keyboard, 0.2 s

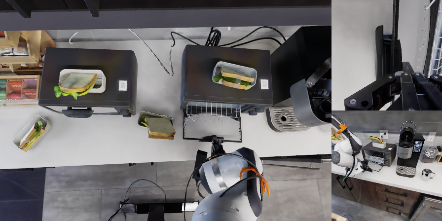R 238 900 76, 4 71 70, 4 -70 71, 1. Camera 963, 3 98 21, 100 -3 0

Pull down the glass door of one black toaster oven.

> x1
